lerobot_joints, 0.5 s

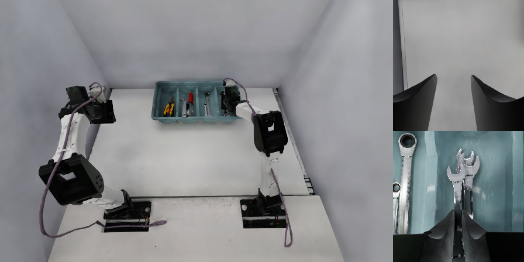R joints 14 128 92 -1 8 6, 574 -183 58, 80 6 -60, 7 -100 0, 11. L joints 18 88 78 -41 11 14, 376 407 188, 65 1 -76, 2 -100 0, 50. Camera -109 9 852, 53 -2 -85, -2 -100 1
{"right_j1.pos": 14.1, "right_j2.pos": 127.7, "right_j3.pos": 91.6, "right_j4.pos": -1.4, "right_j5.pos": 7.8, "right_j6.pos": 6.1, "right_grip.pos": 12, "left_j1.pos": 18.5, "left_j2.pos": 88.3, "left_j3.pos": 78.2, "left_j4.pos": -40.9, "left_j5.pos": 11.1, "left_j6.pos": 13.8, "left_grip.pos": 53}

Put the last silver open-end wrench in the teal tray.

{"right_j1.pos": 13.6, "right_j2.pos": 129.8, "right_j3.pos": 88.3, "right_j4.pos": 8.2, "right_j5.pos": 7.3, "right_j6.pos": 5.0, "right_grip.pos": 29, "left_j1.pos": 18.5, "left_j2.pos": 88.3, "left_j3.pos": 78.2, "left_j4.pos": -40.9, "left_j5.pos": 11.1, "left_j6.pos": 13.8, "left_grip.pos": 53}
